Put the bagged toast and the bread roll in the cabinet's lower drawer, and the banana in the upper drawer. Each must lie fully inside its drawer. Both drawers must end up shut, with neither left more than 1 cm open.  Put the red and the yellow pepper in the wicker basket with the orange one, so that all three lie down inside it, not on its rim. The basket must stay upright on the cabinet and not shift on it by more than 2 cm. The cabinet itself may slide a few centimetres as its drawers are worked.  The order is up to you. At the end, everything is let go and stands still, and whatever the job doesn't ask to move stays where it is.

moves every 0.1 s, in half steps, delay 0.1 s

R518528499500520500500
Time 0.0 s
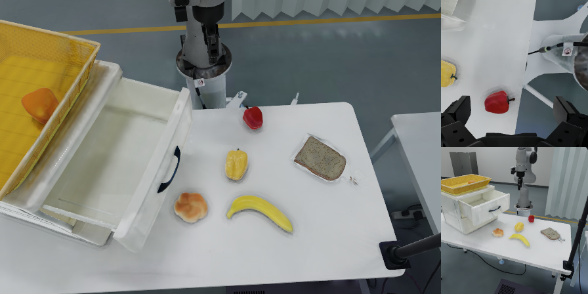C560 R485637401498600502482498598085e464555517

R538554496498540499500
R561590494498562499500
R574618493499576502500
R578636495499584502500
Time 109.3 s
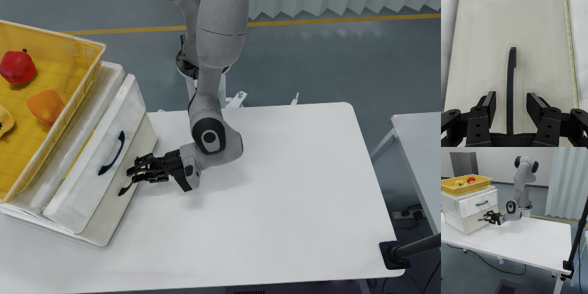C560 R423693334404515476483402505043e493584416

R483496500
R491500501
R493500501
R493500501
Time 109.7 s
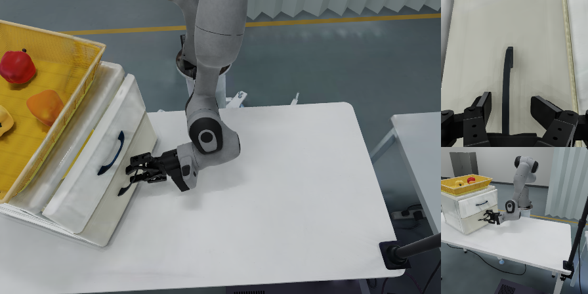C560 R422692334404515476483402505044e494584416

R493500501
R493500501
R493500501
R493500501
R493500501
R493500501
R493500501
R493500501
R493500501
R493500501
R493500501
R517496507
R542492513
R565488520
R587484524
R612470526499504491540
R630456524501506481540
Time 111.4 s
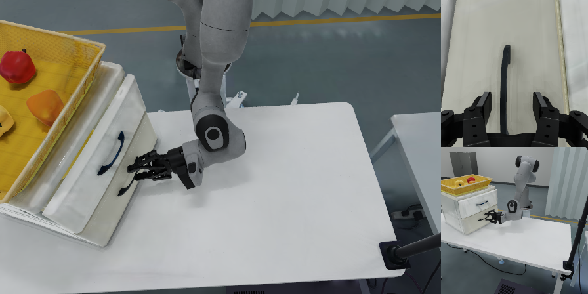C560 R430690336404515476484401505047e495581419

R613430513503512465538
R590406502504518452530
R561390492505524444521
R545388486508526438513
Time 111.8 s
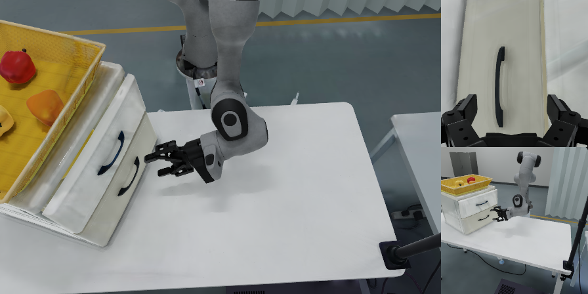C560 R443678336406530483468406508081e493572427

R539394479508526437500
R542400472508526437500
R548406467509528439500
R553408465511528442500
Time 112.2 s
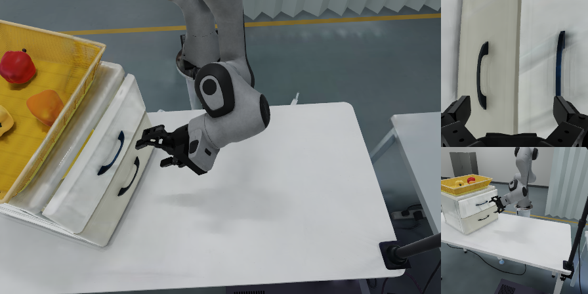C560 R444660335418558499443419514085e484561436

R555408464514530445500
R556410462515532448500
R550442466513520462500
R545476469510510476500
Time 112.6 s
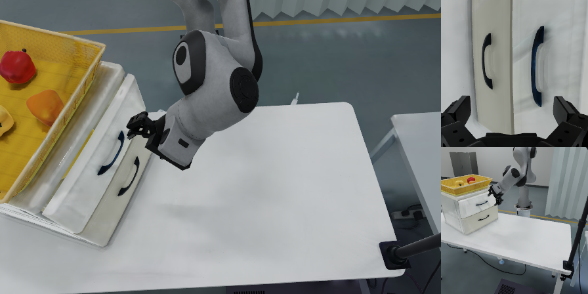C560 R447644333436576514428435523085e480560438

R540508475507502488500
R539526479507498492500
R538528481507498494500
R535522482507498494500
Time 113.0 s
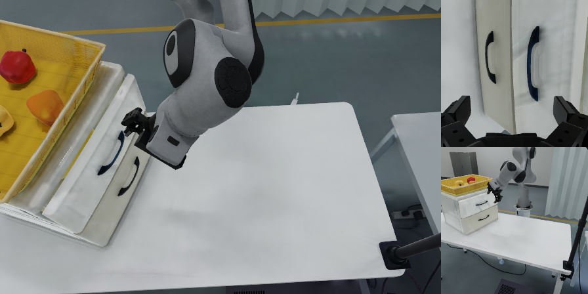C560 R449643332439578516426437523085e480561436

R528512483504498495500
R517502485
R506496490
R499492497
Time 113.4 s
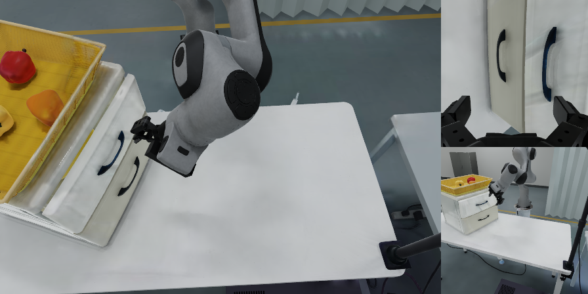C560 R453646329440578517424438521085e481562434

R497494501
R499496504
R500500504
R502500505
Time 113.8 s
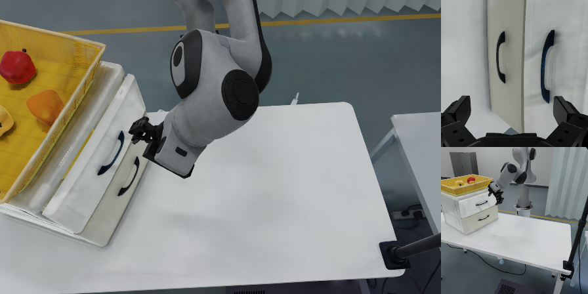C560 R452645329441579517424438521085e481563433

R502500505
R502500505
R500500504
R500500504
R500500506
R500500506
R500500506
R500500504
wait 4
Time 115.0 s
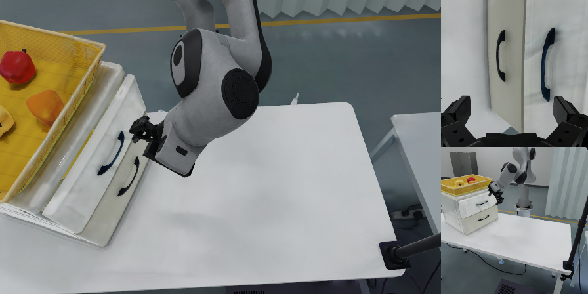C560 R452645330441579517424438521085e481562434

hold
hold
hold
hold
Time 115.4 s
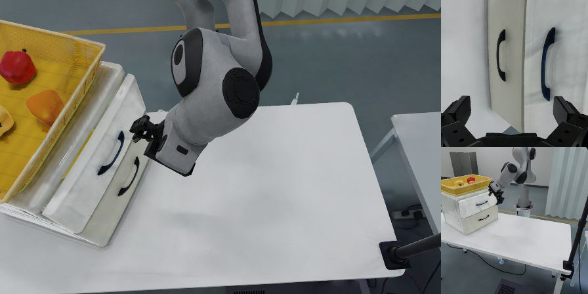C560 R452645330441579517424438521085e481562434

hold
hold
hold
hold
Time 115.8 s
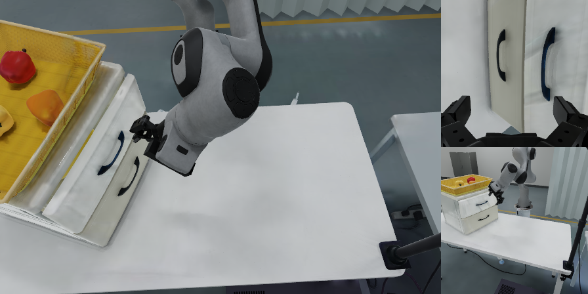C560 R452645330441579517424438521085e481562434

hold
hold
hold
hold
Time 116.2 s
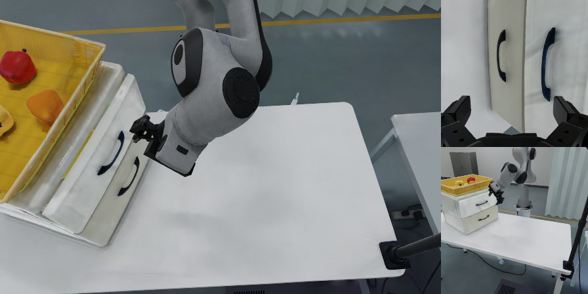C560 R452645329441579517424439521085e481562434

done
